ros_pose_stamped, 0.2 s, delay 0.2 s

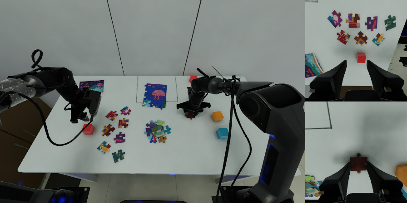R 376 -200 13, -2 -3 -100, 1 -100 3, 44. L 310 288 127, -1 0 -100, -100 -2 1, 56. Camera 9 0 617, 60 1 -80, 0 -100 -1
right_pose: {position: {x: 0.3756, y: -0.2001, z: 0.0131}, orientation: {x: 1.000, y: 0.006, z: -0.010, w: 0.015}}
right_gripper: {position: 0.0444}
left_pose: {position: {x: 0.3104, y: 0.2876, z: 0.1271}, orientation: {x: 0.714, y: -0.700, z: -0.004, w: 0.005}}
left_gripper: {position: 0.0564}

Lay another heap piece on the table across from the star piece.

right_pose: {position: {x: 0.3784, y: -0.2003, z: 0.0122}, orientation: {x: 1.000, y: 0.001, z: -0.008, w: 0.013}}
right_gripper: {position: 0.0398}
left_pose: {position: {x: 0.3103, y: 0.2875, z: 0.1270}, orientation: {x: 0.714, y: -0.700, z: -0.004, w: 0.005}}
left_gripper: {position: 0.0559}
